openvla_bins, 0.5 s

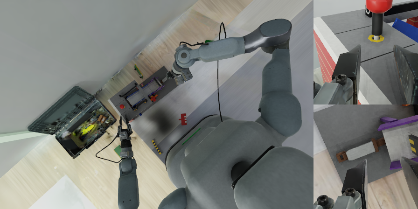R 87 -169 1074, -19 18 97, -89 39 -24, 32. L -207 74 1030, -14 -96 23, 99 -14 0, 28. Camera 1283, 0 -6 -100

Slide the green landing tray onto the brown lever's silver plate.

163 112 148 151 122 99 79 128 128 128 128 128 128 70
